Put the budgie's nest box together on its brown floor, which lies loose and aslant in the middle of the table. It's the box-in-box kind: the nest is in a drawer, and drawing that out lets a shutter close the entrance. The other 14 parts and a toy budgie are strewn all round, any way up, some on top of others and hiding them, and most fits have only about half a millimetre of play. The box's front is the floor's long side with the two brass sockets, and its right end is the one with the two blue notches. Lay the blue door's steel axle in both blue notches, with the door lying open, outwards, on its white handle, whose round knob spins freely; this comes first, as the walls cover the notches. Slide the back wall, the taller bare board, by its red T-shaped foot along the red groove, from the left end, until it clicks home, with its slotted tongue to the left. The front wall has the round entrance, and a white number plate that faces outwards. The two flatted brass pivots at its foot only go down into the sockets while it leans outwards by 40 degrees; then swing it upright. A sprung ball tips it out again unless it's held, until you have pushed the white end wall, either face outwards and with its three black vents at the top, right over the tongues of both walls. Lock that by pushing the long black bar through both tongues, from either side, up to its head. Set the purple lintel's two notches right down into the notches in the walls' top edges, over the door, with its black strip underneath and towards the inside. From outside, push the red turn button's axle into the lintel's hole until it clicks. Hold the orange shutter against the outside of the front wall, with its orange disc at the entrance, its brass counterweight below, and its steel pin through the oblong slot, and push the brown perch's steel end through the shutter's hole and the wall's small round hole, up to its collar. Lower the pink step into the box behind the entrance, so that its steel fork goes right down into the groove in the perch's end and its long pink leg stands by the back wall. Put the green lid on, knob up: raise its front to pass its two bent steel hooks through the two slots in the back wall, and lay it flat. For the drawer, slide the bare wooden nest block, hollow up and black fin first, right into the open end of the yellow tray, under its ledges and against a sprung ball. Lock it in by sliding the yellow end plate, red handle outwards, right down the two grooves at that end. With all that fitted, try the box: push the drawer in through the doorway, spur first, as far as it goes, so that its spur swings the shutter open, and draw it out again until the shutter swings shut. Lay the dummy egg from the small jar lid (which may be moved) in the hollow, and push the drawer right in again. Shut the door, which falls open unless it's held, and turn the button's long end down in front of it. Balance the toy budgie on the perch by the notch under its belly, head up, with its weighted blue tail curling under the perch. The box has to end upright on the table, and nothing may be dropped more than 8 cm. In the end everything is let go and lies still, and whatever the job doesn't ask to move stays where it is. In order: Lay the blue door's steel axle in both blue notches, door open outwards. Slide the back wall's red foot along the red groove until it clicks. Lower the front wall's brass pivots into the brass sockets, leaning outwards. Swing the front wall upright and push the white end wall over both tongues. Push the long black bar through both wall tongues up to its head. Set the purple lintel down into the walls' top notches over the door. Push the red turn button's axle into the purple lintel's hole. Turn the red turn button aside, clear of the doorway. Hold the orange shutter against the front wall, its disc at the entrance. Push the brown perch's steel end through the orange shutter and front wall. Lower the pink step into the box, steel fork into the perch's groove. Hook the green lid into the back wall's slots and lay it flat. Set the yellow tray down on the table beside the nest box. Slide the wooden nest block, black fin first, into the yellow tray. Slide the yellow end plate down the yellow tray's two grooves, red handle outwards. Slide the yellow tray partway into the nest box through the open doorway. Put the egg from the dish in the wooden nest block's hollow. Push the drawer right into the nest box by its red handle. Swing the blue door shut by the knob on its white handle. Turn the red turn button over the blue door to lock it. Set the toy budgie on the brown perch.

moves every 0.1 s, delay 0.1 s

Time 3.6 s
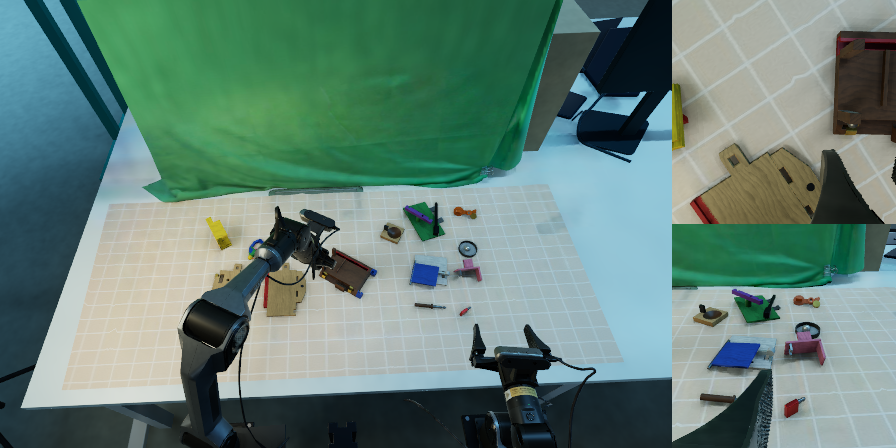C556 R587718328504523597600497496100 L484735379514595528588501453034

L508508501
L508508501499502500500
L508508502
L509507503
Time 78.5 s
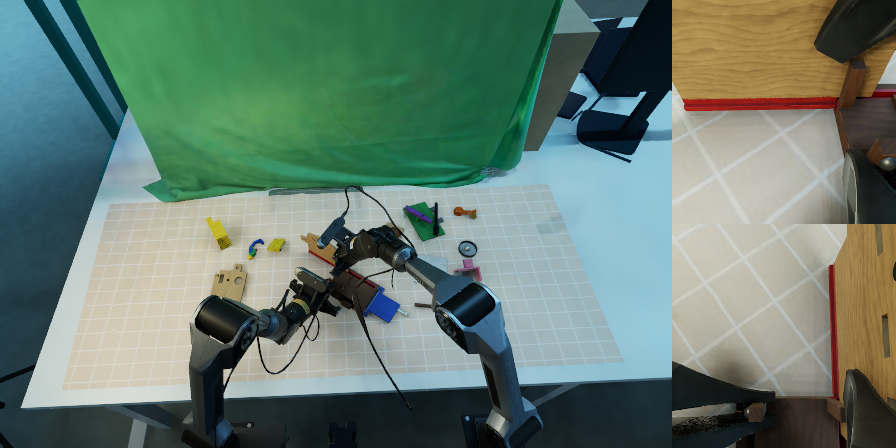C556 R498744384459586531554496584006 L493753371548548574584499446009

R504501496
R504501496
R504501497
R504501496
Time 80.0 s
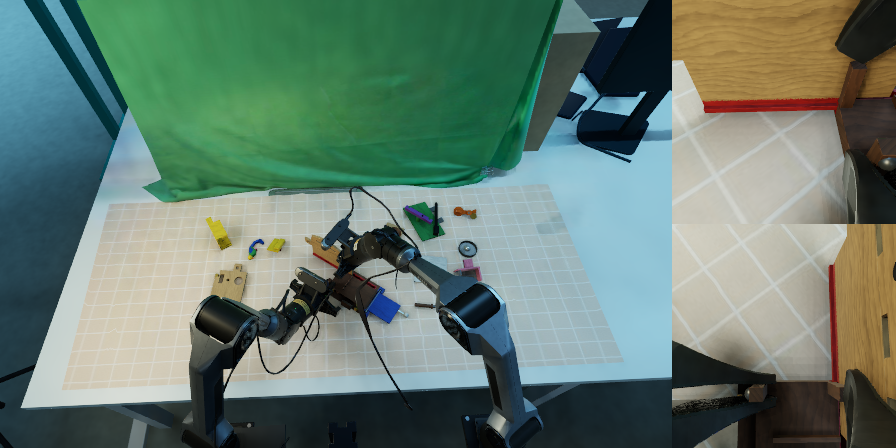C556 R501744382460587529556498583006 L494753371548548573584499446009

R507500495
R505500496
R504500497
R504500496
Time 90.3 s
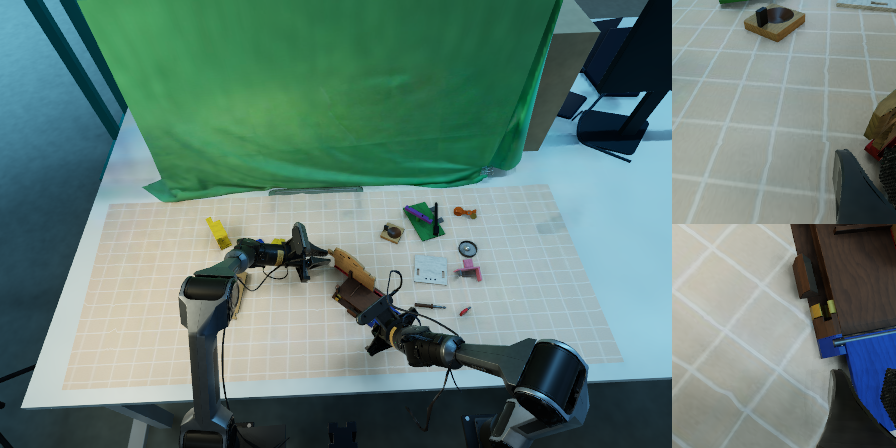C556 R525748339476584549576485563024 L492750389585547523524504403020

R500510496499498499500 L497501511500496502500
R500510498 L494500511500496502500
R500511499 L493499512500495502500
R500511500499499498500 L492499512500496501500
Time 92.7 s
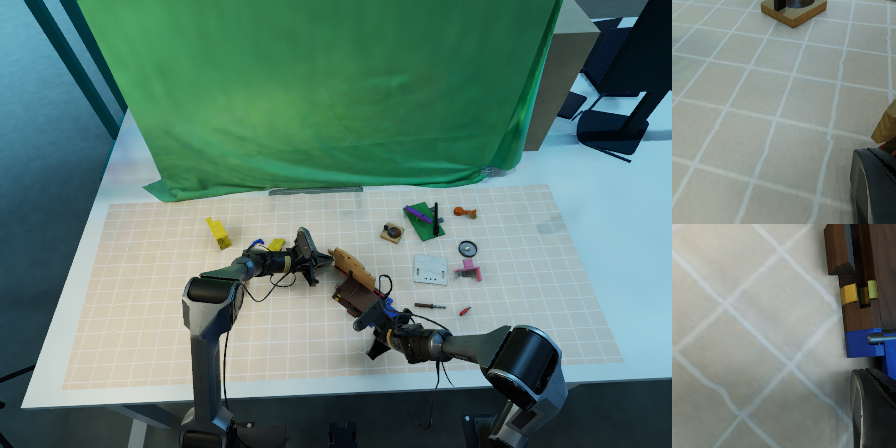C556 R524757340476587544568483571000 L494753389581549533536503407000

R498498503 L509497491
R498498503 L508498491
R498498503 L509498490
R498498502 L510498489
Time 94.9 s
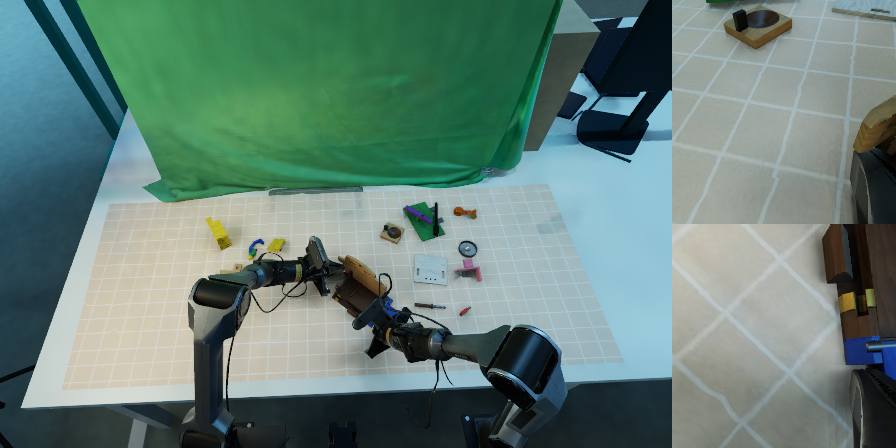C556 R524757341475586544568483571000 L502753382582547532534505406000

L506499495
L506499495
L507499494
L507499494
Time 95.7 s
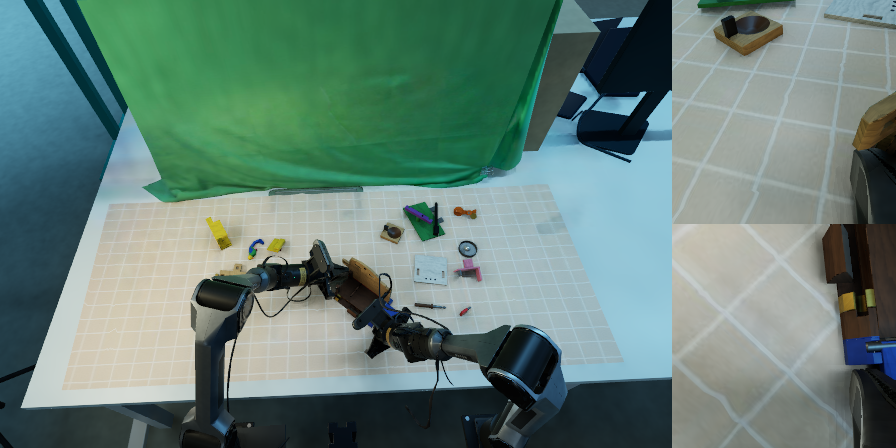C556 R524757341475586544568483571000 L505753380582546533535505406000

L504500497
L504499497
L504499497
L502500498
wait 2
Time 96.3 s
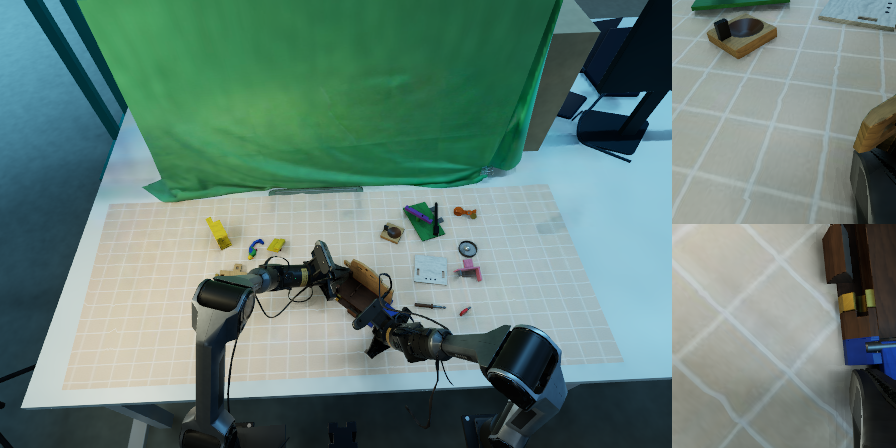C556 R524757341475586544568483571000 L506753379583546532534505406000

R503493497501500501500 L492497500499499499500
R505486493502500502500 L484494499
R508479489503500503500 L476489497500498500500
R510477485504500503500 L471486497
R514472493505503501500 L466483503502495502500
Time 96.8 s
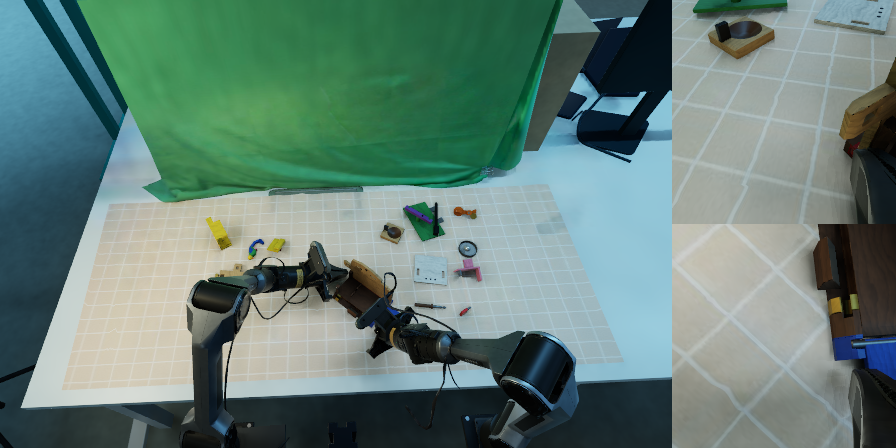C556 R524753340473585546569484570000 L504751378584545532534504406000

R518467502507506500500 L464481509503493503500
R524466510506510499500 L463482518505489504500
R527467515505512499500 L462484525506487506500
R526469517505512498500 L463488528506485507500
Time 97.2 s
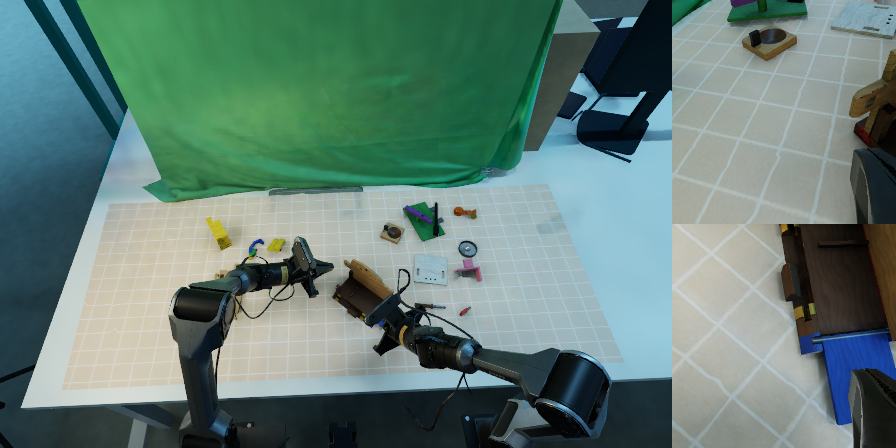C556 R529741341473580554575482564000 L493743379580545539540509409000

R529470517503513498500 L462489531506484508500
R531471516502513499500 L462490532507483508500
R532471515501513499500 L462490533507482508500
R534472512500513499500 L461489532507482508500
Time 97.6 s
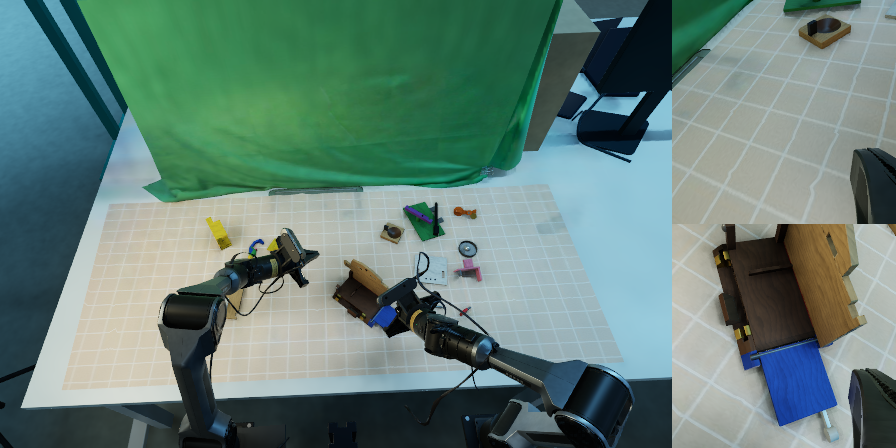C556 R537731347482578560583480552000 L483739387570547553551518416000

R535471510499513500500 L459489531506482508500
R535472508498513500500 L459489530505482508500
R534471504496512501500 L457488530505481508500
R533470500495511502500 L456487529505481508500
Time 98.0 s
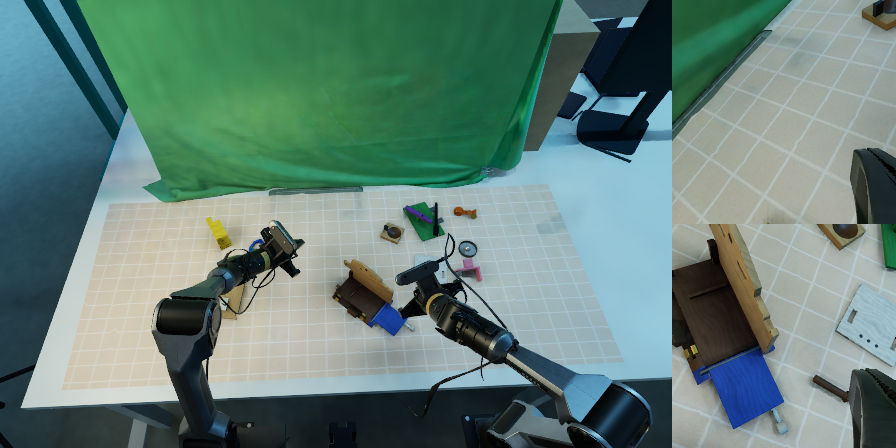C556 R548722352491578562590480538000 L473736394557549566563527427000

R532471498495510503500 L456486528504481508500
R530470494495509504500 L454486525503480508500
R528468492495507505500 L452486523503479508500
R524471491495505505500 L455488520502481507500
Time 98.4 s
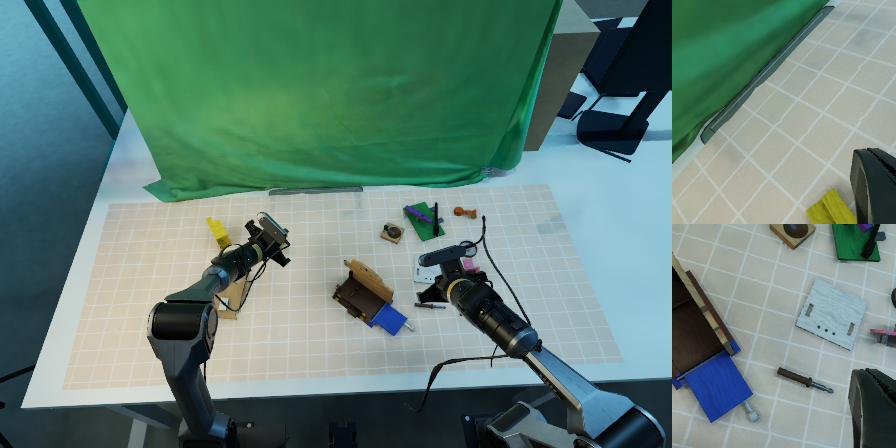C556 R557713353495580560595485528000 L463734400542550575571534438000

R519471489496503506500 L452488518501480508500
R516470487497501507500 L448488515500479507500
R512474487498500506500 L454489512499481506500
R508476488498499505500 L452490508498481506500
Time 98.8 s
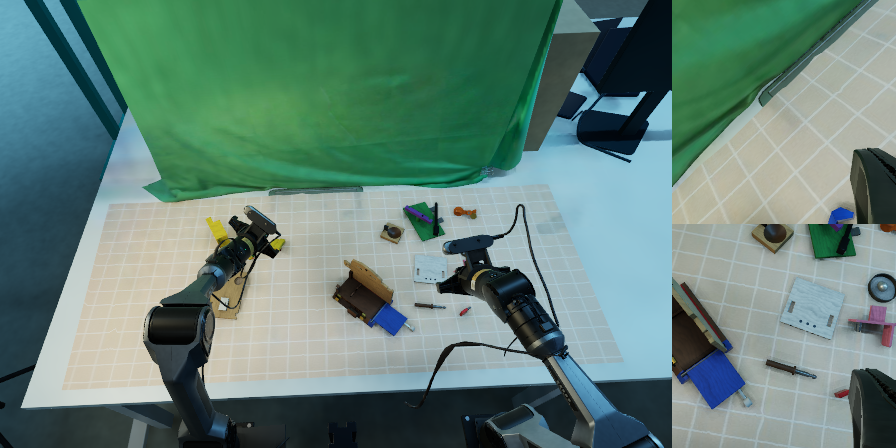C556 R565701351493582557597493522000 L449731404521553582579541454000

R506478488499498505500 L449490505496479506500
R504483490499498504500 L456491504496482506500
R501490493500498502500 L454492499494481505500
R499496495 L451494495493479505500
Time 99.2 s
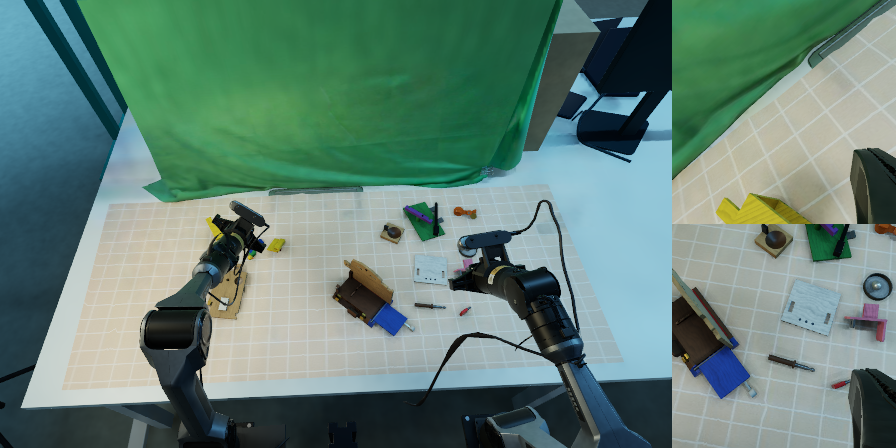C556 R568695349489582556598498522000 L437729404503557582583544467000

R499498497 L459495495494482503500
R499498497 L459496489492482502500
R499498497 L458497484489481502500
R499498497 L457499476485479501500
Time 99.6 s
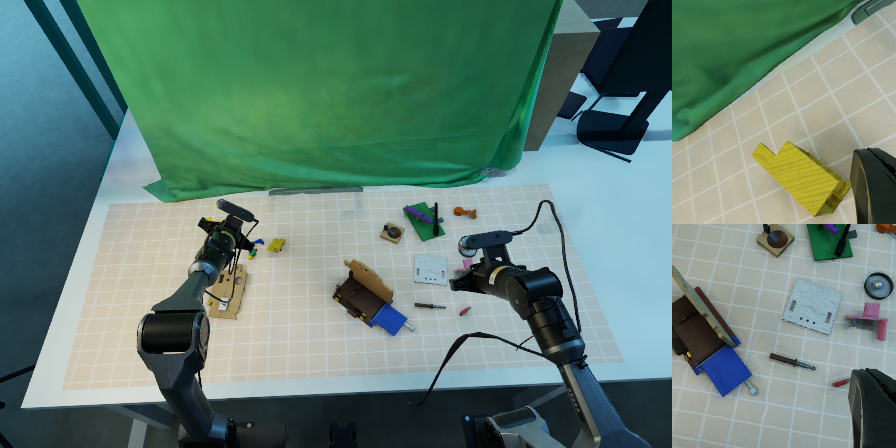C556 R568694348489582556598499522000 L428729402489562578587544477000

R499499498 L459502470483479499500
L467505465481481496500
L474506462480483495500
L484507460478485492500
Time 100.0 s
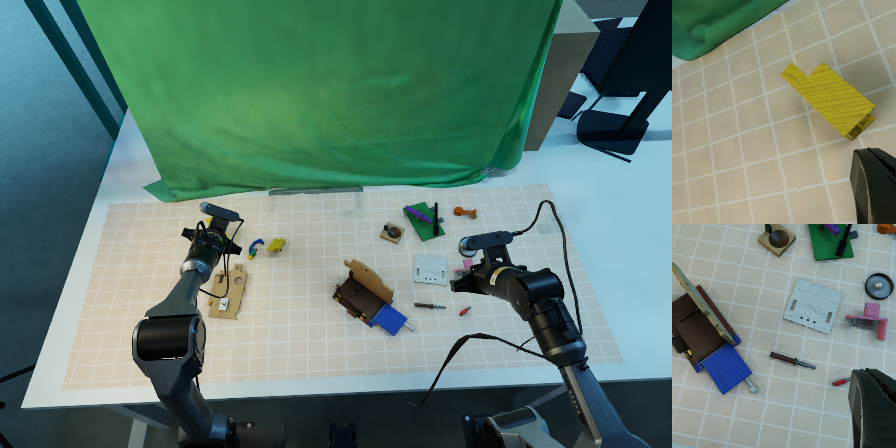C556 R568694348488582556597498523000 L417730391475577559591539488000

L491508459478487491500
L499509458478490489500
L505509458478492487500
L510511460479495486500
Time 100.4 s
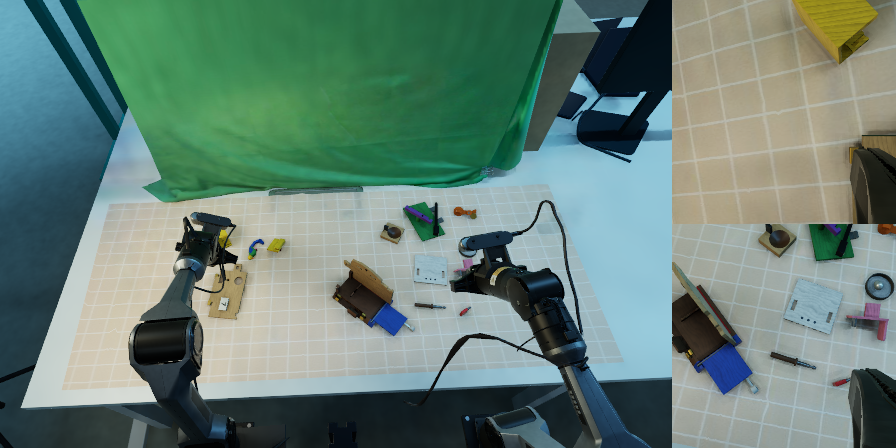C556 R568694348488582556597499523000 L416734378478591536596526492000

L513512465480496486500
L509508476486498490500
L507510482489498492500
L505514486490499493500
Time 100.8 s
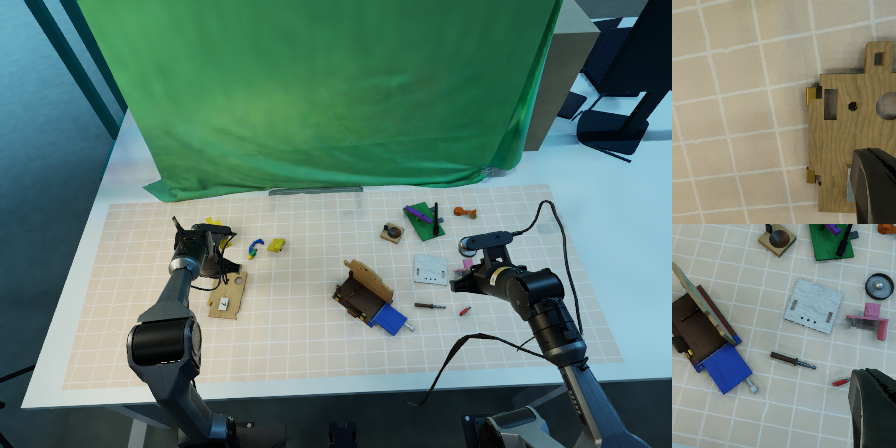C556 R568694348488582556597499523000 L421737369491598520599511491000

L504516486490499493500
L503515487491499494500
L501513489493499496500
L500513491494499498500
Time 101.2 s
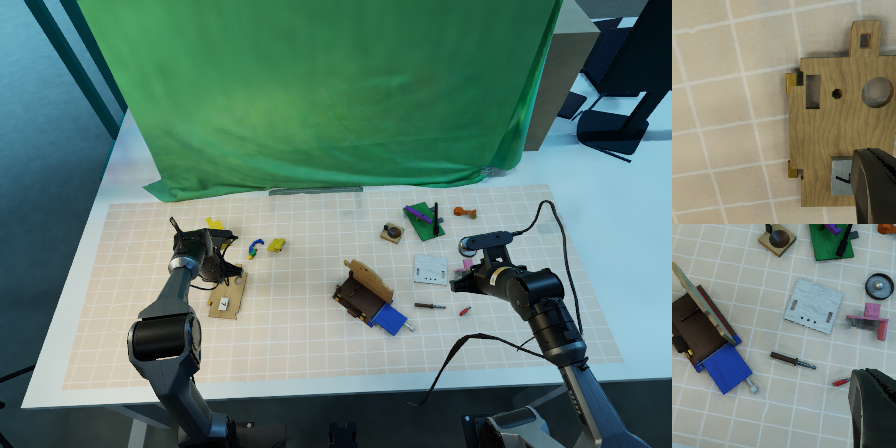C556 R568694348488582556597499523000 L424741366498599514600504491000

L498513492494499498500
L498513493495498498500
L498513494495498498500
L498512495496499499500
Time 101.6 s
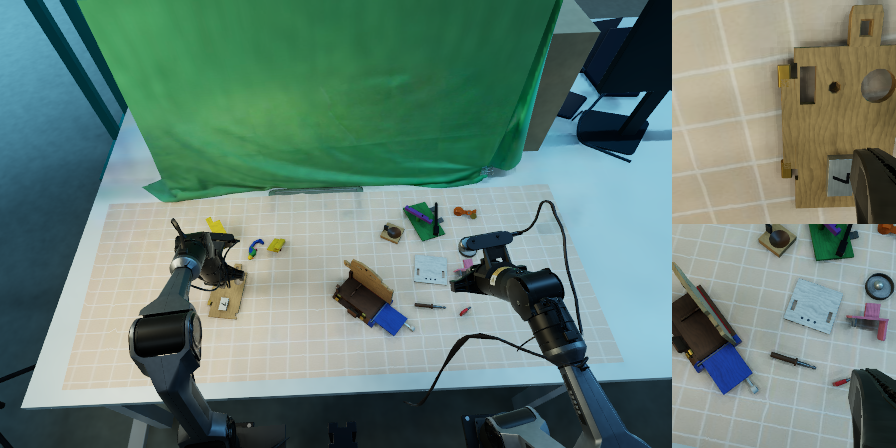C556 R568694348488582556597499523000 L424744365499599510600501491000

L497509496497499499500
L496506497
L496504497
L496504497
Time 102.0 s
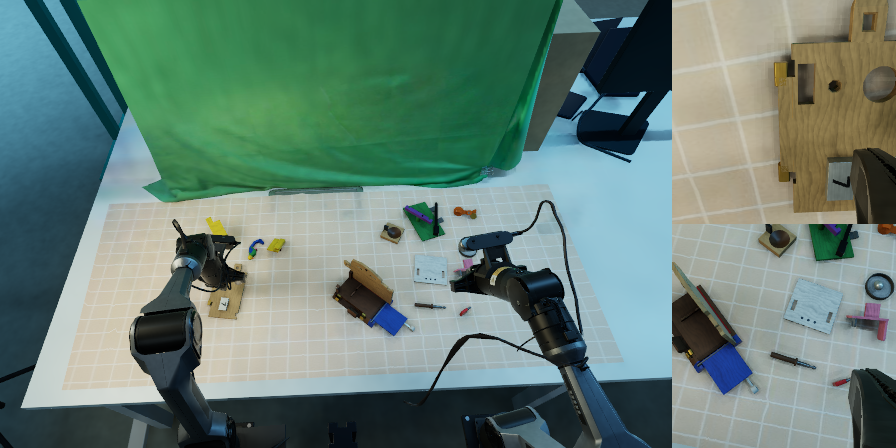C556 R568694348488582556597499523000 L425745365500600509600501491000

L496503497
L496503497
L497503497
L499502498
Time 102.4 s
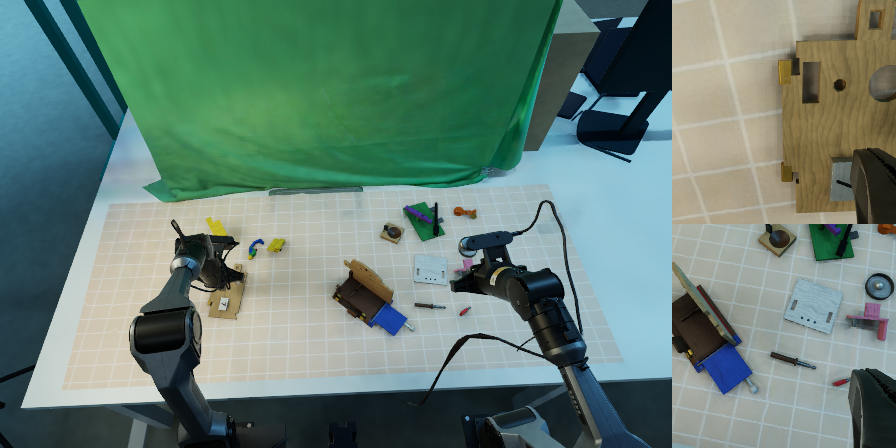C556 R568694348488582556597499523000 L424746365500600508600500491000

hold
hold
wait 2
L500506500500500500540
L500514500499500500540
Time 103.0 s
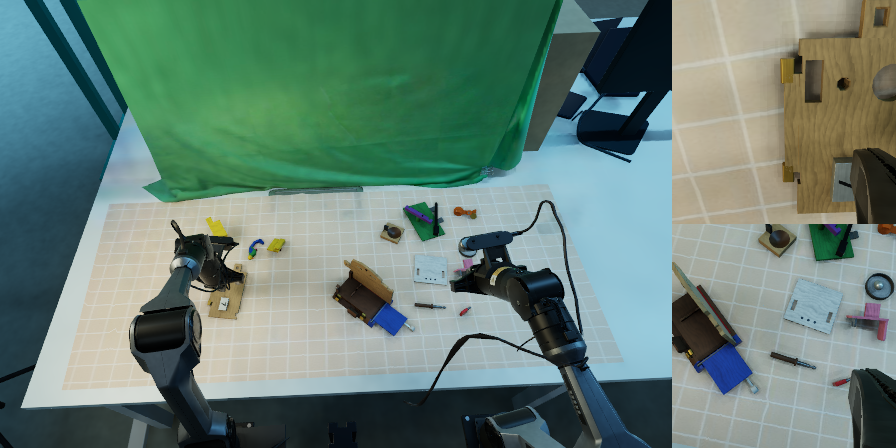C556 R568694348488582556597499523000 L424747364500600508600500492006

L500513500499500500540
L500515500500500500540
L500514502501500500540
L500512502501500500539
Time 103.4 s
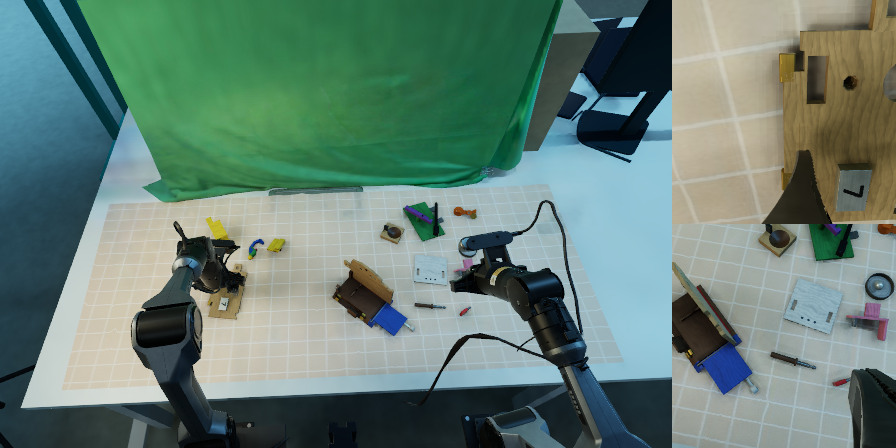C556 R568694348488582556597499523000 L424751364501600506600500492069

L500511502501500500522
L500510502501500500508
L500510502
L500508501
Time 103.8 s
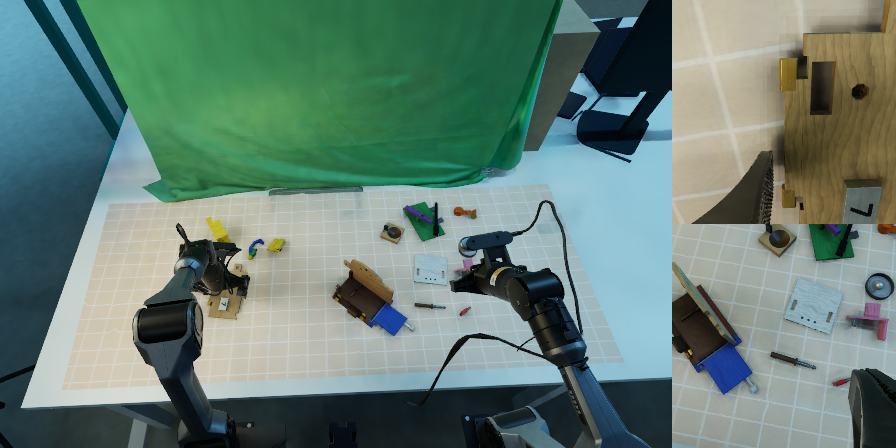C556 R568694348488582556597499523000 L424754364501600506600499492099

L500508501
L501509501
L501507502
L501505502
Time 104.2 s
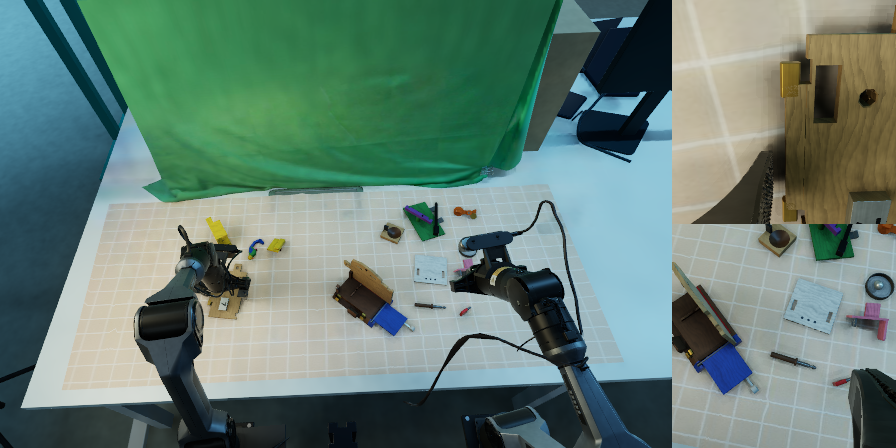C556 R568694348488582556597499523000 L424756364501600506600499492099

L501502501
L501502501
L501502501
L501502501
hold
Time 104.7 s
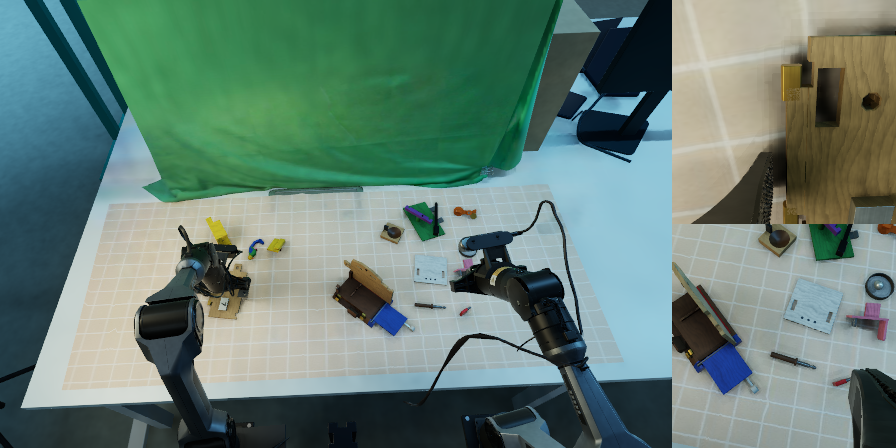C556 R568694348488582556597499523000 L424757364501600506600500492099

hold
hold
hold
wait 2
L500501499499501500460
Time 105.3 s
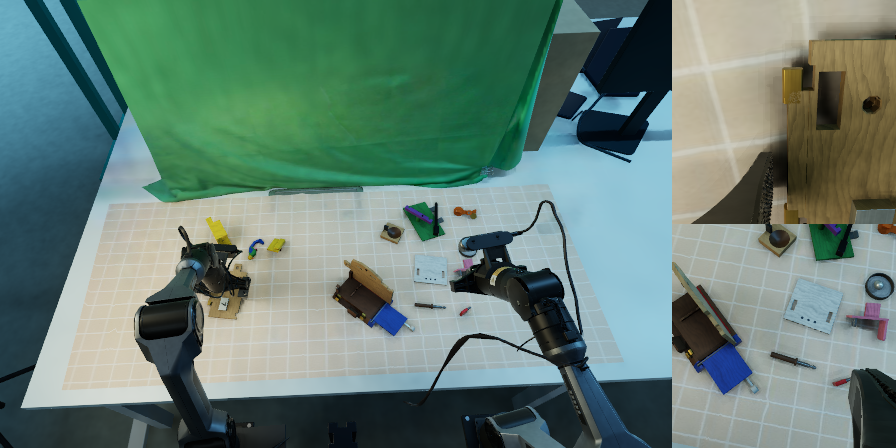C556 R568694348488582556597499523000 L424757365501600507600500492099

L500501499499501500460
L500501498499500500460
L500501499499500500460
L500501499499500500460
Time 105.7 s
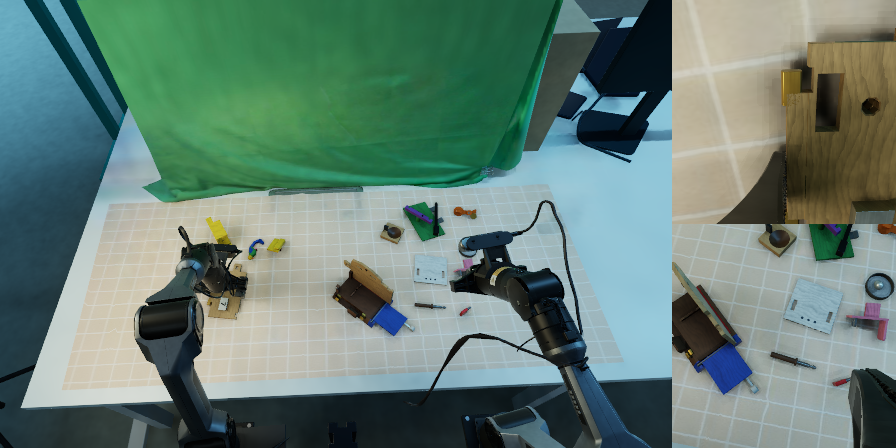C556 R568694348488582556597499523000 L424757365501600507600500492085

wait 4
R489496499501497502526 L500491500
R478492497502494503526 L500482501
R466488494503491505517 L504475503502500500490
R459485492504490506500 L509469507504500500490
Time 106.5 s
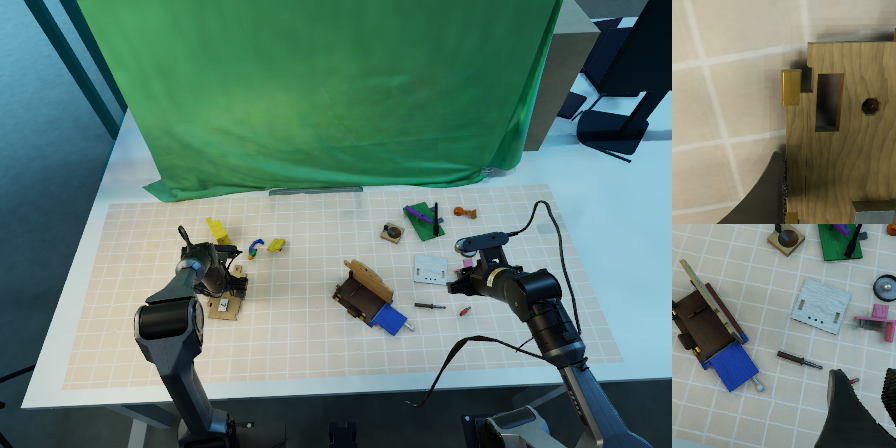C556 R564694347485582556596500527025 L424757364501600505600499492085

R463484492504491506500 L510467511507500500490
R464484490503491506500 L519466514510500498490
R463483489504490507500 L527467516512501496490
R460483486504490507500 L534467517514501494490
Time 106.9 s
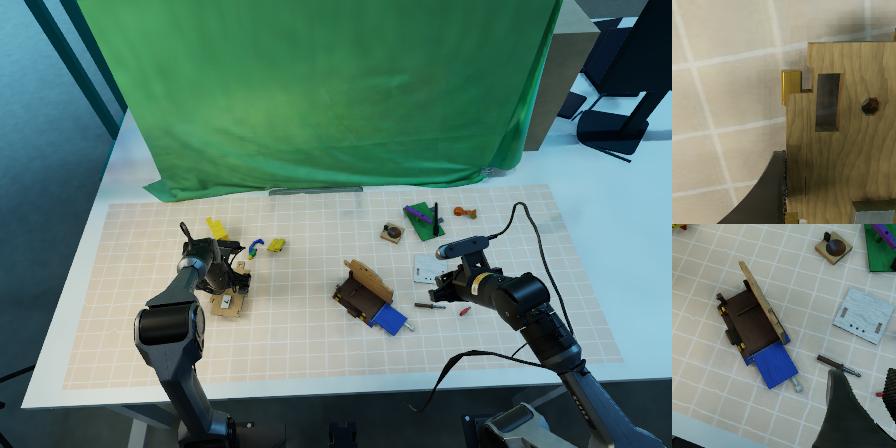C556 R554691343475580555593504536026 L427752364502600506600499491085

R460483484503490507500 L539467516515501493490
R461482482503490508500 L541467515516501492490
R463482482503490508500 L542467514516501492490
R474486488503493506500 L530472512513500494490
